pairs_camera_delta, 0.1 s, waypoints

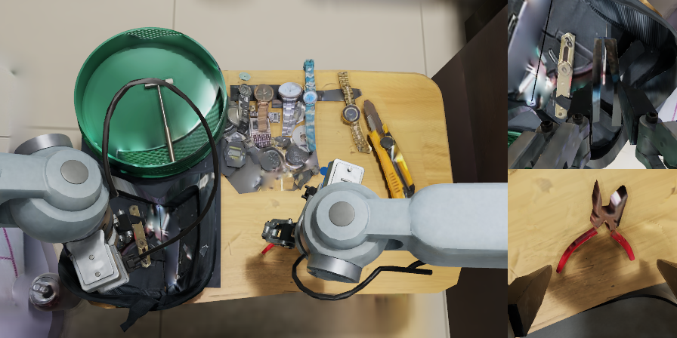R 73 128 864, -9 23 97, 95 32 1, 89. L -220 123 813, -8 32 94, -90 38 -20, 21. Camera 914, 9 -24 -97

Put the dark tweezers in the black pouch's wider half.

R: position x=+0 y=+0 z=-1 rotation rx=+0.0 ry=-0.4 rz=-0.8 grip=+1 | L: position x=-3 y=+9 z=+21 rotation rx=+0.1 ry=+0.1 rz=+0.0 grip=-21
